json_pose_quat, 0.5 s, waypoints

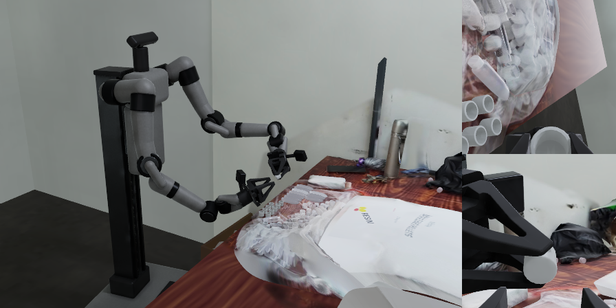R 528 -53 104, 70 57 42, 65 -75 -7, 35. L 552 -23 124, 22 -94 -27, -28 -32 90, 18. Camera 942 -1664 821, -31 89 -34, 94 33 0
{"right": {"position": [0.528, -0.053, 0.104], "rotation": [0.313, -0.514, -0.160, -0.783], "gripper": 0.035}, "left": {"position": [0.552, -0.023, 0.124], "rotation": [0.580, 0.795, -0.049, 0.172], "gripper": 0.018}}

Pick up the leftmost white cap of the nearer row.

{"right": {"position": [0.545, -0.040, 0.118], "rotation": [0.312, -0.515, -0.162, -0.782], "gripper": 0.036}, "left": {"position": [0.553, -0.024, 0.126], "rotation": [0.581, 0.794, -0.050, 0.173], "gripper": 0.013}}
